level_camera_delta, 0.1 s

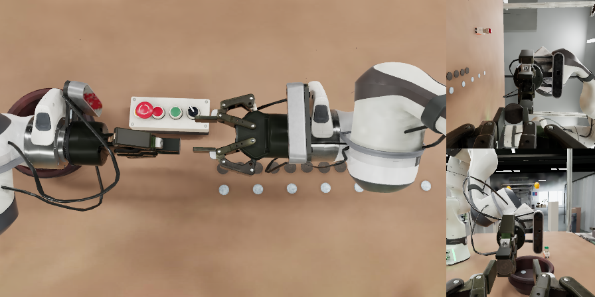R -27 625 141, -100 3 3, 3 0 100, 50. L -74 639 122, 100 5 -3, 5 -100 1, 26. Camera 892, 2 98 18, 100 -2 0

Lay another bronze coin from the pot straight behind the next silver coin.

R482508505500499498501 L504493515502495495474
